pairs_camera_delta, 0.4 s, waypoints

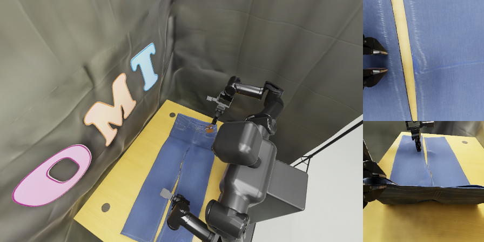R 240 12 1279, -37 89 25, 27 -16 95, 9. L -33 550 1182, -14 39 91, 47 -78 41, 21. Camera 1309, 0 -57 -82

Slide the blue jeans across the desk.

R: position x=-15 y=+21 z=-36 rotation rx=-3.1 ry=-1.7 rz=+0.7 grip=-9 | L: position x=+1 y=+9 z=+7 rotation rx=-0.7 ry=+0.3 rz=-0.2 grip=-1
